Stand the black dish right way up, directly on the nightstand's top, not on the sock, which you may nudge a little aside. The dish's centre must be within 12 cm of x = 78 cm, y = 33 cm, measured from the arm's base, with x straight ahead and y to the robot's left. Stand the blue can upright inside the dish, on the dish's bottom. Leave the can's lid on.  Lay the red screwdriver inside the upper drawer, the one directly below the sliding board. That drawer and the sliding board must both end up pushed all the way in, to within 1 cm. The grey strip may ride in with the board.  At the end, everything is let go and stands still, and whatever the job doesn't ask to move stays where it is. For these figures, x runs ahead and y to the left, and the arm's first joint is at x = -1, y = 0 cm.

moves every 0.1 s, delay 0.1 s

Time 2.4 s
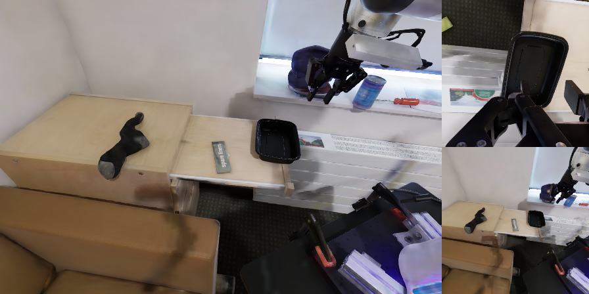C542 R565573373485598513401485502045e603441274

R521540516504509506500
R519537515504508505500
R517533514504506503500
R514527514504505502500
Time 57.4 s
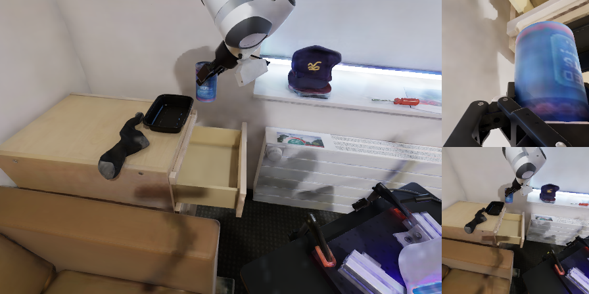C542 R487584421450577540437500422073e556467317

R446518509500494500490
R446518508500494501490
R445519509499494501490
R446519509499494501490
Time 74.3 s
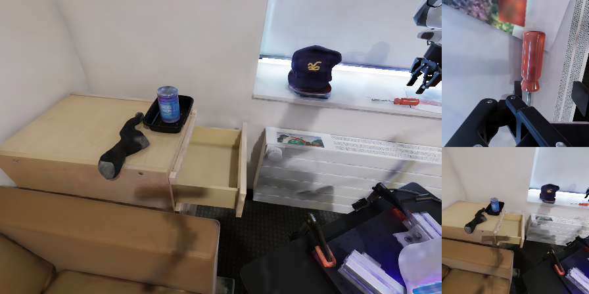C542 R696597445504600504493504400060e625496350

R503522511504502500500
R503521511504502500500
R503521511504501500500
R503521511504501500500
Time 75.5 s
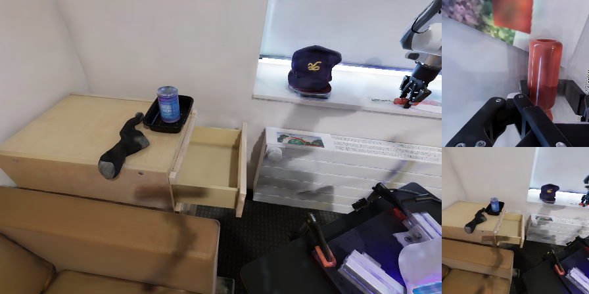C542 R697613446505600504491505401042e628507352

R500505506504500500462
R500505505503500500468
R500505505503500500468
R500505505503500500468
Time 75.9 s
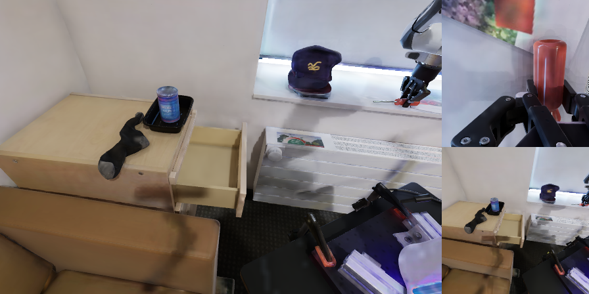C542 R698613447505600505491505401032e628507352

R500505505503500500490
R500505505503500500490
R500505505503500500490
R500505504
R500495502
R500485501
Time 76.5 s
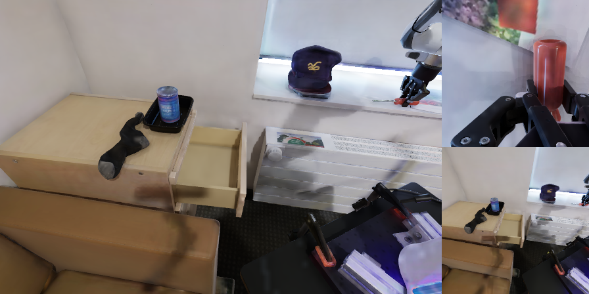C542 R698613448504600506490507401032e628507352

R500469501
R500453500
R499448499
R498448495
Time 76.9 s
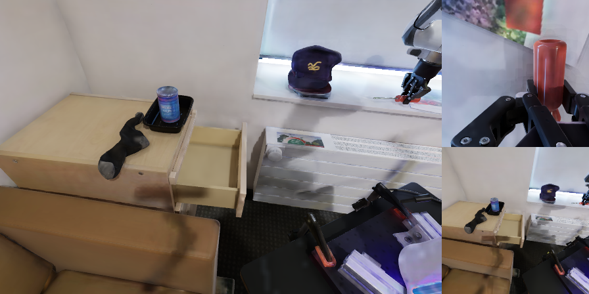C542 R698609450505600509490509401032e628506352

R495462491e495469493
R495475488497499501490
R495485486496499500490
R494490486496499501490
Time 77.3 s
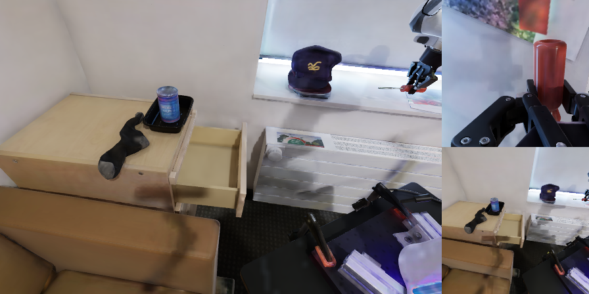C542 R699600451505599510490511401032e628502351

R494490486497499501490
R495489487497499501490
R496487488497499501490
R496487489
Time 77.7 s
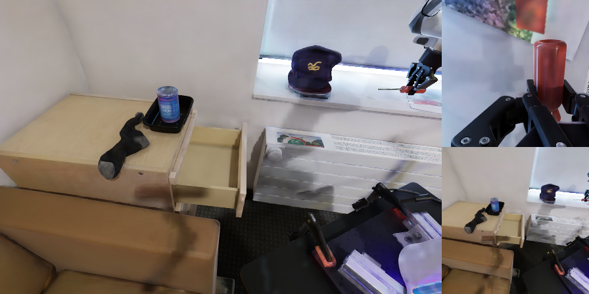C542 R699601451505599510490510401032e628502351

R496486489
R496486489
R496486489
R496486489
R496486489
R495487490
R496490492
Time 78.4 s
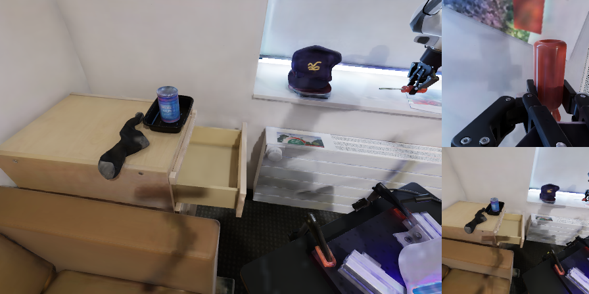C542 R698599450505600508491509401032e628500351

R497495495
R498499496
R499501497
R499502498
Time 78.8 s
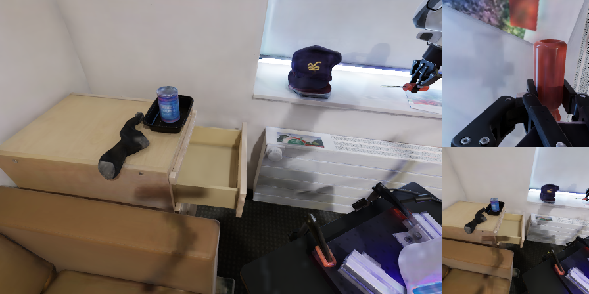C542 R698597448504600508491508401032e628498350

hold
hold
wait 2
R490499494500502499490
R479499489500505499490
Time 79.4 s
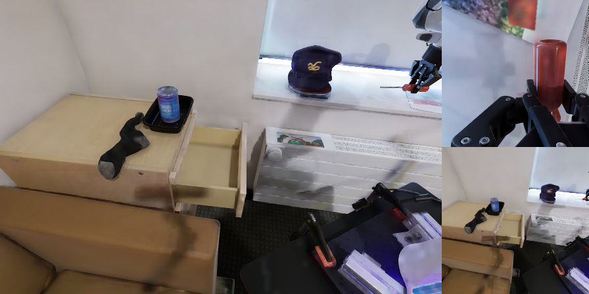C542 R697598448504600507491508401032e627497350

R467498484500508499490
R458496480500510499490
R457495477500511499490
R458494474500512498490
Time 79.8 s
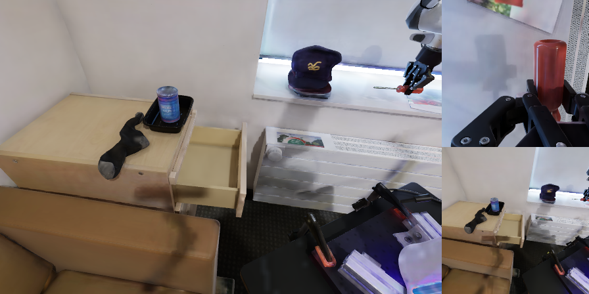C542 R688598445503600506486506401032e621491349

R460494472501513498490
R462494471501514498490
R462494471501514498490
R462493472501514498490
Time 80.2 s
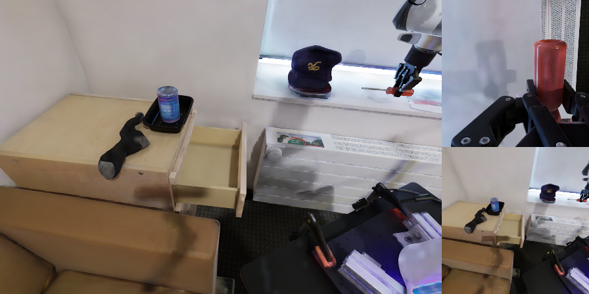C542 R674598438503600504476505403032e612481346

R463492473502514498490
R463492475502514498490e476469478
R464492475502514498490e479470477
R466491476502514498490
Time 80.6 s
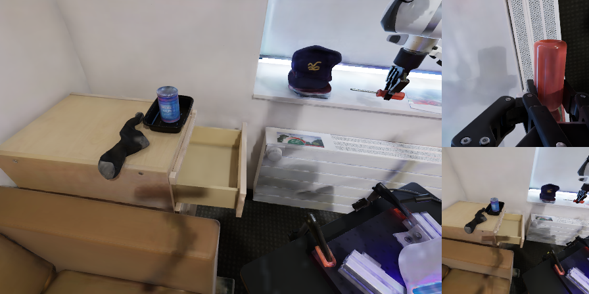C542 R660598431503600503465503406032e604473342

R465492477502514498490
R464492479503514498490
R465493479503514497490
R466493480502514497490
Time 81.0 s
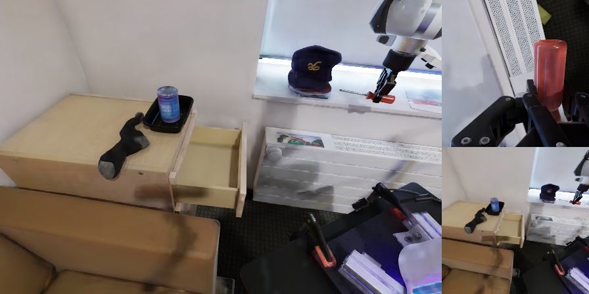C542 R646598424503600502455503411032e598466336

R467493481502514497490
R468493483502514497490
R469493484503514497490
R469494485503514497490
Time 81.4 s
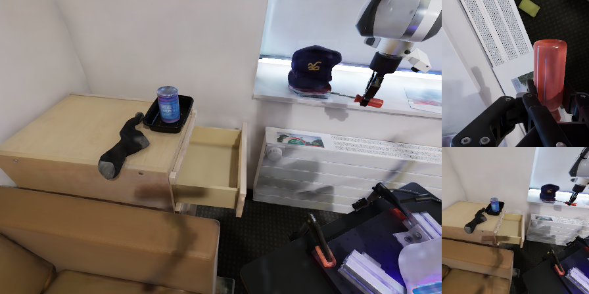C542 R631598418503600500446502416032e592462331

R469494486503514498490
R468495487503514498490
R468495489503514498490
R468495490503515497490
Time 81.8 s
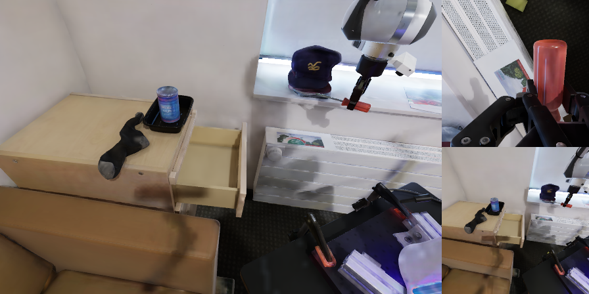C542 R617599412503600499437501422032e587459326

R468496492503515497490
R468497493503515497490e489493486
R468497494504514498490e491494487
R468498495504515498490
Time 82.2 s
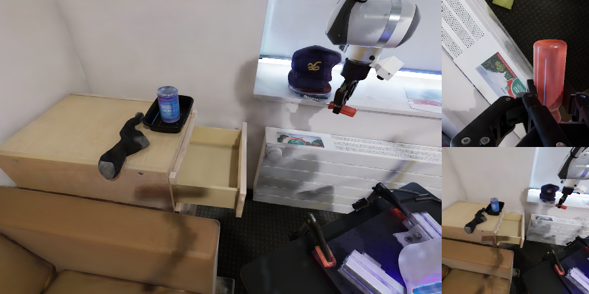C542 R604600407503600497429501430032e583457322

R465498496504515499490
R464499497504515499490
R462500498504514499490
R462501499504515499490
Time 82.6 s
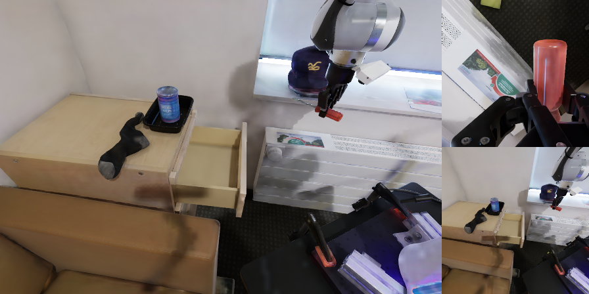C542 R591602403503600497421501438032e579456319

R462502500504515499490
R462503502504515499490
R461505503504515500490
R461506504504516500490
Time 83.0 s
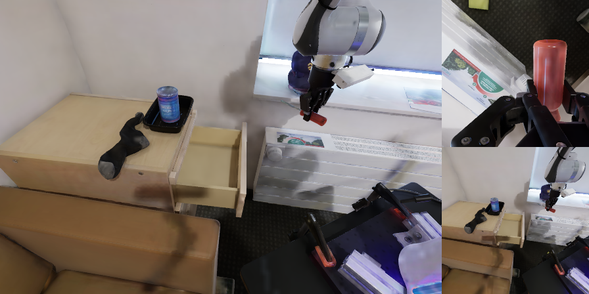C542 R577603398504600496415501447032e574456317

R461508506504516500490
R461510507504516499490
R461512508504516499490
R459513510504516499490e476515504
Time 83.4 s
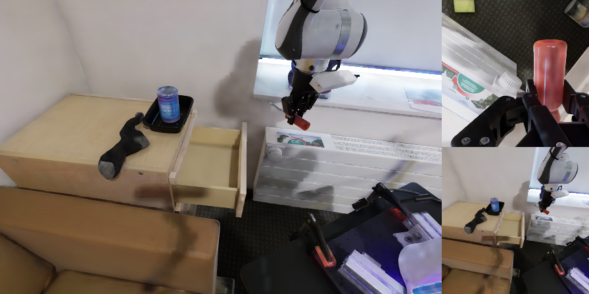C542 R563605394503600495410500456032e570457314

R458513512504516499490e476516505
R458513513504516499490
R458513514504516499490
R457513514504516500490
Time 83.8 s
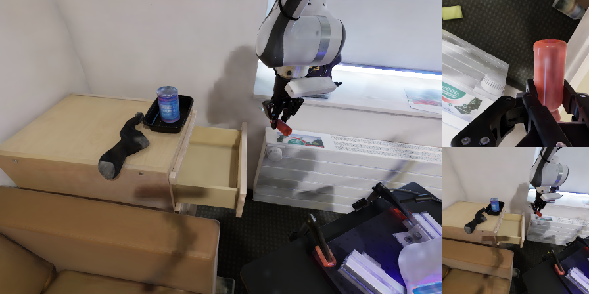C542 R549608391502600495406500467032e565459314

R456514513503516500490
R455515513503516500490
R455515512503516500490
R454515511502516500490
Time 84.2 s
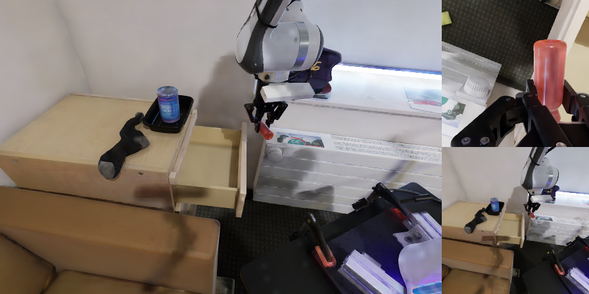C542 R536610389502600495402500478032e559462313

R453516510502515500490
R453516510501515500490
R453517510501515500490
R455522510501515500490
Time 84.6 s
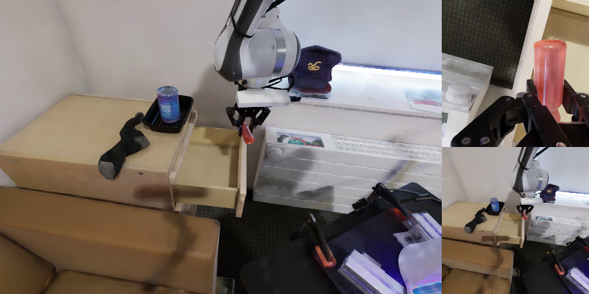C542 R522613386501600495401500489032e553466311

R456527510501515500490
R458530510501514499490
R464538511501513499490
R468544513501511500490
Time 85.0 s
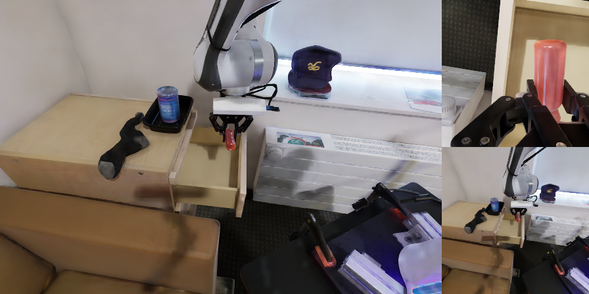C542 R509619384500600495400500499032e546472311

R474544514501510500490
R481548517502508500490
R485552519502507500490
R488550520503506501490
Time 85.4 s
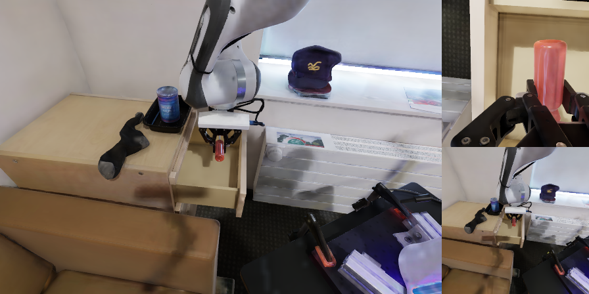C542 R503630382501600493400501505032e540481313

R490553522503505501490e488548522
R492555522503505501490e490549523
R494552522503505501490
R495554522503504501490
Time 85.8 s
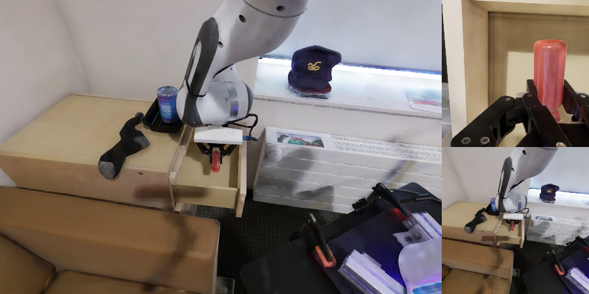C542 R500643382501600493400502506032e537491317

R495553522504504501490
R495550521504504501490
R496546520504504501490
R496540519503504501490
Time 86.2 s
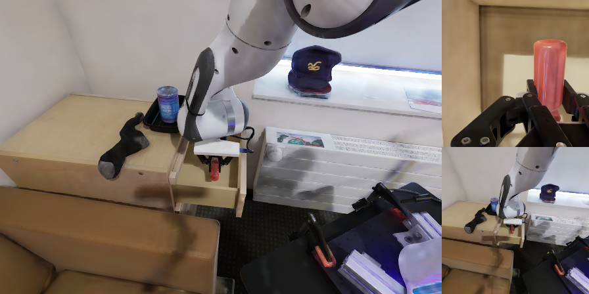C542 R500655382501600493400502506032e535501320

R496532519503504502490
R497527519503504502490
R498524519503504502490
R499522518503504502490
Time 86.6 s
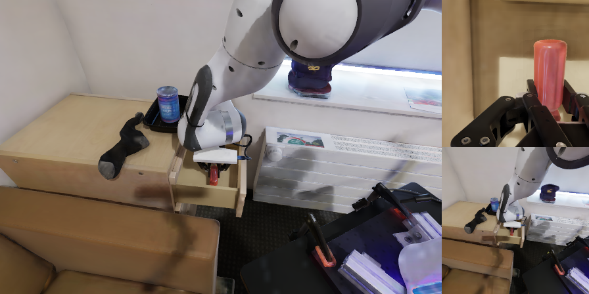C542 R499662383501600493400502506032e535508322

R499519517503504501490
R500519516503504501490
R500519515503504501490
R501520515503504501490
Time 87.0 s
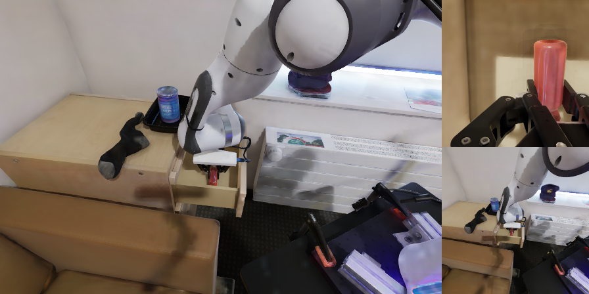C542 R499665383501600493400502506032e534511323

R501520515503504501490
R501517515503504501490
R501514515503504502490
R501512515503504502490
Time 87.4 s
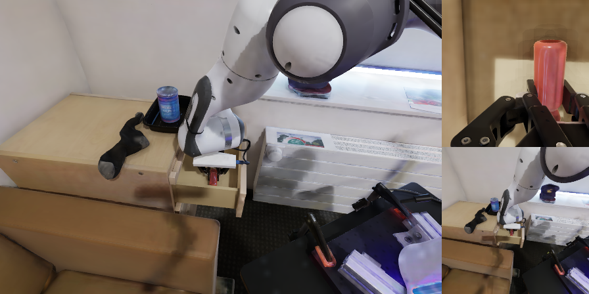C542 R499668383502600493400502506032e534513323

R501510515503504502490
R501510515503504501490
R501510514503503501490
R501510514503503501490
R502510514503503501490
R502510514503503501490
R502510514503503501490
R502510514503503501490
R502510514503503501490
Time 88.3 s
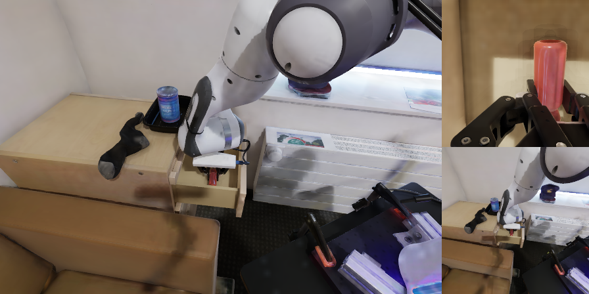C542 R498668384501600494400501507032e534514324

R503510512502503501490
R503508509
R502504506
R500501504
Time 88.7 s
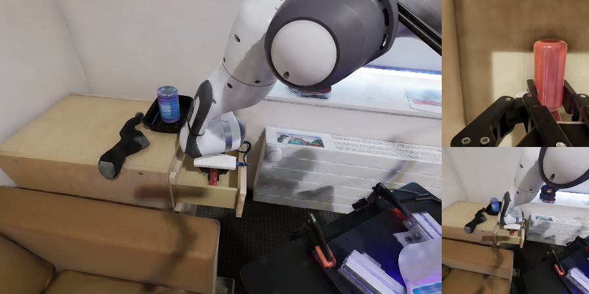C542 R499670386500600495400500509032e535516324

R500501503
R501501502
R501501502
R501501502
R501501502
R501501502
R502501502
R502501501
R502501501
R502501501501500499518
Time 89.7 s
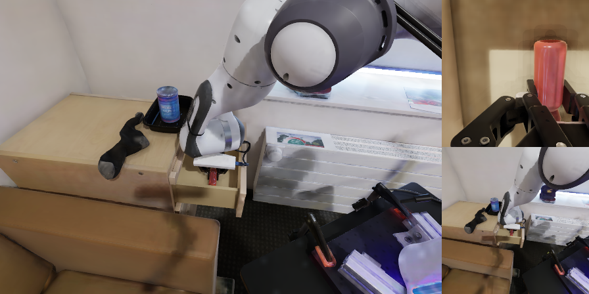C542 R498670387499600495400500510032e535517324

R502501501501500499518
R502501501501500499518
R502500501501500499511
R502500501
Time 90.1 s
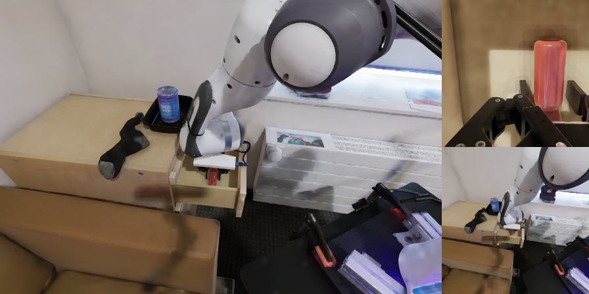C542 R498671387499600495400500510049e535517324

hold
hold
hold
hold
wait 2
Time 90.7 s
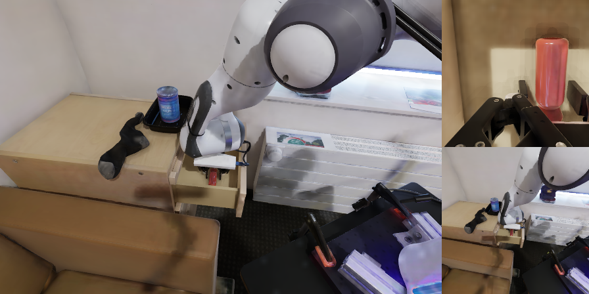C542 R499671387500600496400500510050e535517324

hold
R501488500
R502477500
R502456499
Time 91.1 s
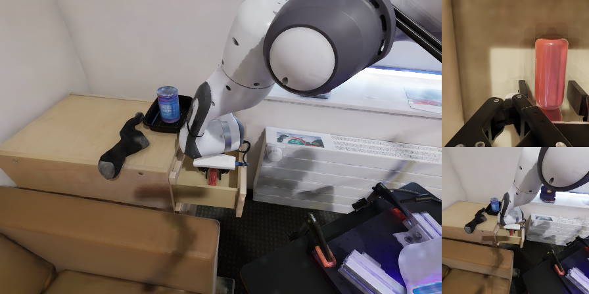C542 R499670388500600497400501509050e534516323

R503438496
R505423492
R507415488496501500500
R517415484494500501500
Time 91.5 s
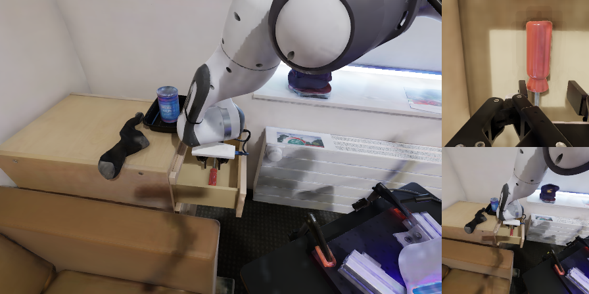C542 R497657391499600500400499509050e534507321

R526418482494500503500
R541437483493499507468
R551454483492497510468
R554468484491496512471
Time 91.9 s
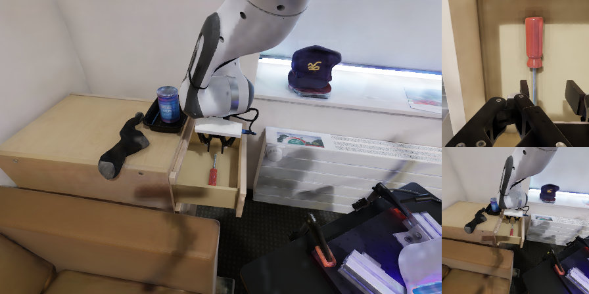C542 R502637392496600499401496512042e539490319

R554478487492495514481
R551483490494495516491
R546485491495495516500e561470530
R544485492496495517500
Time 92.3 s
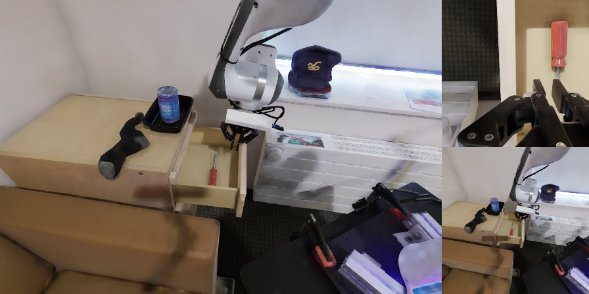C542 R518634392484598492402485512018e552481327

R543485493496495517500
R542484495497495517500
R539492495497494520500
R534501493497494523500
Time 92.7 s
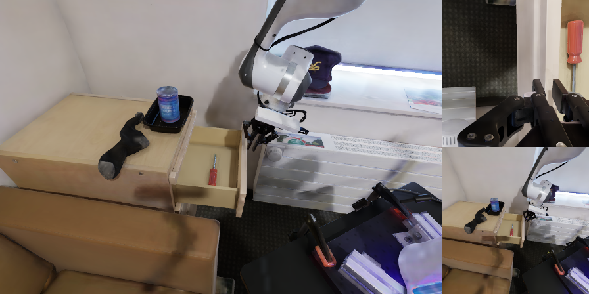C542 R534634393471595488405472512018e567478336

R523502493498494521500
R510515494499495520500
R498527494499495520500
R489525496500495517500
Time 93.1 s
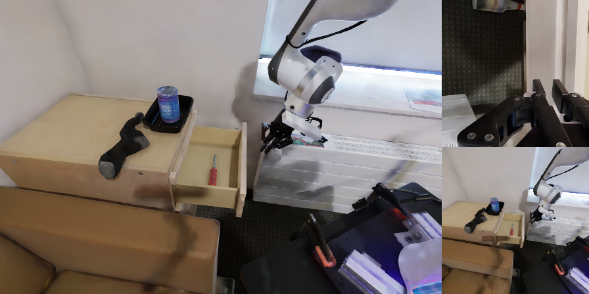C542 R544638391455588485411456512018e580480343

R486532499501495518500
R486536502501495519500
R486528505502496517500
R486529507502497518500
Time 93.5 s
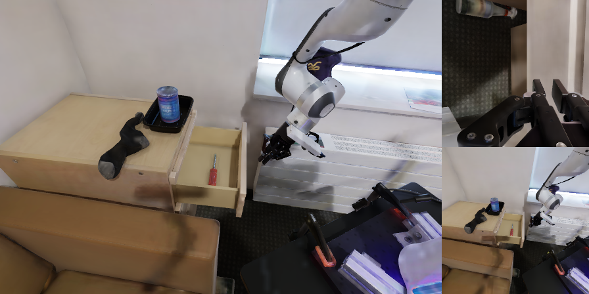C542 R543648389444581482417445510018e586490350

R483528508502498518500
R476519509502498515500
R471511510503498512500
R466502510503498509500
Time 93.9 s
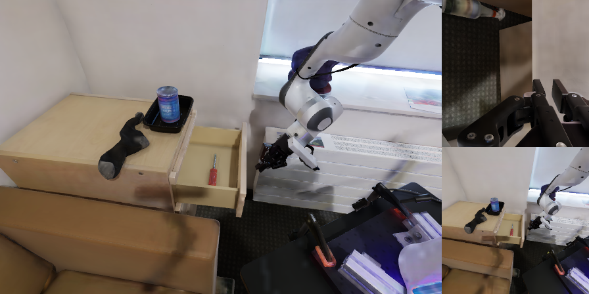C542 R541658389435574481424436510018e591501355

R463495510503498507500
R460492510503498507500
R458492510503499506500
R452493509503499507500
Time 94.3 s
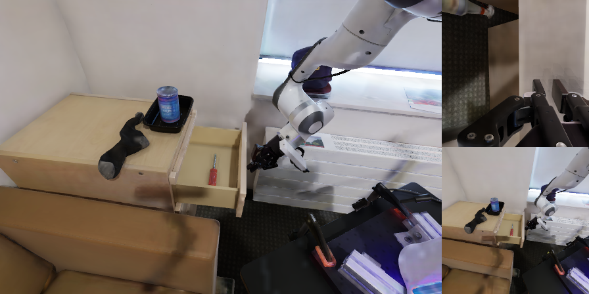C542 R532659390432571481427432509018e590506356

R446494509503500508500
R446494509503500508500
R442495509503500509500
R440495510504500509500
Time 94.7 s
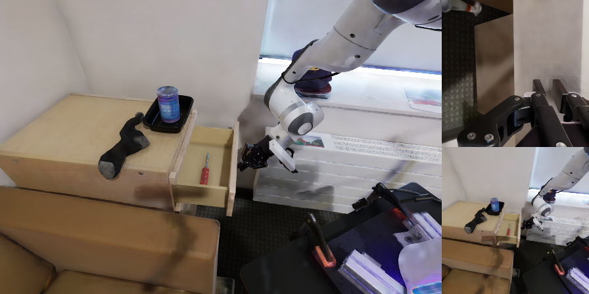C542 R522659391429568482430429509018e587509356

R446495509504499508500
R444495509504499508500
R442495509504499508500
R447495509504500508500
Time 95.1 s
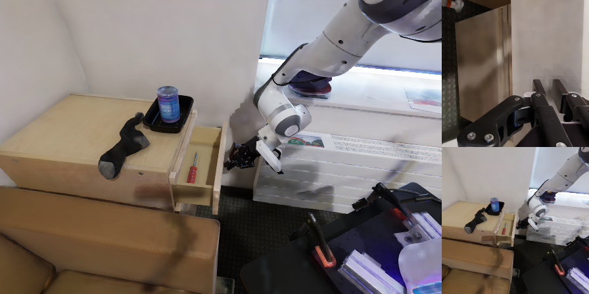C542 R509659392425564483434425509018e584514356

R444495509504500508500
R442495509504500509500
R448495509504500508500
R451495509504500507500
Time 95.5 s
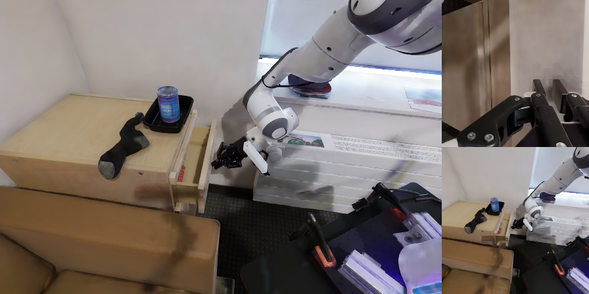C542 R497659393421560484439421509018e580519356

R455495509504500507500
R460494510504500505500
R464494510503500504500
R467493509503500503500
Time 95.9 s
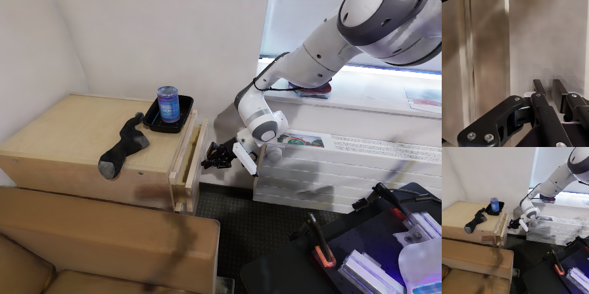C542 R487660394419557485442419508018e577523355

R469493509502500503500
R472492509502501502500
R475492509
R477492508
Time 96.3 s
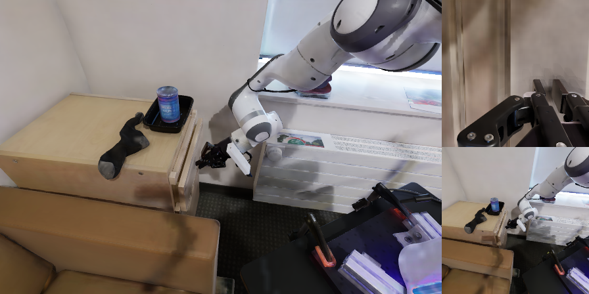C542 R482660394419556485443418506018e574526354

R478492508
R478492508
R478492508
R478491508
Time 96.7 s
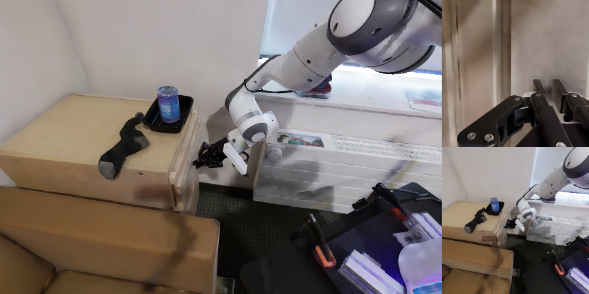C542 R479660395419556486443418506018e572527353

R478491508
R480491508
R483491508
R485491507
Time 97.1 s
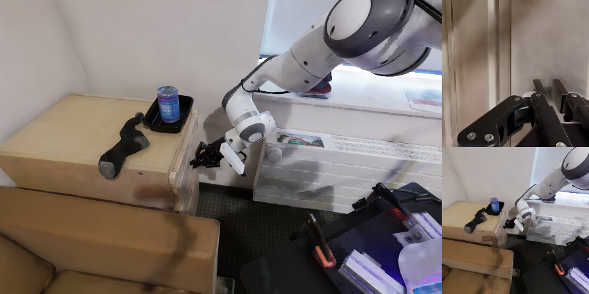C542 R477660395419556486443418506018e571528353

R487491507
R488491507
R488491507
R488491507
R488491507
R496485508
R504480509
